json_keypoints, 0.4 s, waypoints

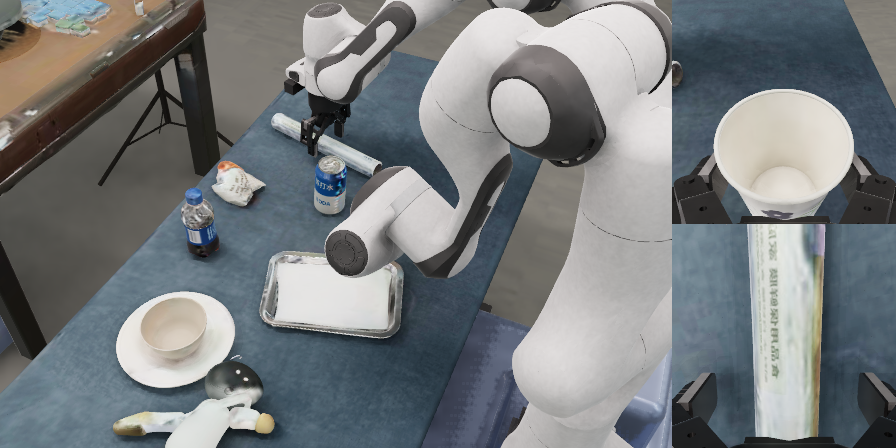R 642 -298 25, 0 0 -100, -23 -97 0, 85. L 349 -54 114, -2 -84 -55, -100 2 -1, 66. Camera 68 855 1035, 31 -64 -70, -90 -43 0
{"right": {"points": [642.1, -298.1, 144.9, 653.5, -247.1, 24.8, 629.5, -349.3, 24.9]}, "left": {"points": [350.5, 46.9, 179.5, 305.8, -52.5, 113.4, 391.5, -54.6, 114.3]}}

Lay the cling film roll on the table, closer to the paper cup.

{"right": {"points": [642.6, -298.6, 145.6, 654.0, -247.5, 25.6, 630.4, -349.4, 25.5]}, "left": {"points": [322.6, 10.6, 164.3, 280.8, -88.9, 96.3, 366.8, -89.2, 98.3]}}
